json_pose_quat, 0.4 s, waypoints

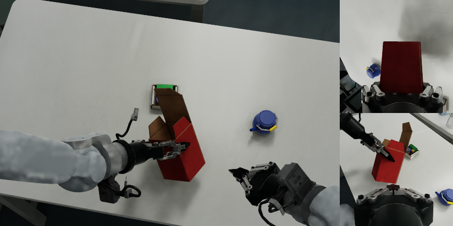R 399 -162 185, 41 54 -73, 80 -60 0, 0. L 482 -35 104, 44 -59 -68, 18 80 -57, 79. Camera 104 -50 1204, 38 3 -92, 7 -100 0
{"right": {"position": [0.399, -0.162, 0.185], "rotation": [0.163, -0.832, -0.416, -0.328], "gripper": 0.000}, "left": {"position": [0.482, -0.035, 0.104], "rotation": [0.247, 0.015, 0.916, -0.317], "gripper": 0.079}}

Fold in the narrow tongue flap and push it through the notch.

{"right": {"position": [0.399, -0.162, 0.184]}, "left": {"position": [0.478, -0.047, 0.106], "rotation": [0.348, 0.112, 0.895, -0.254], "gripper": 0.068}}
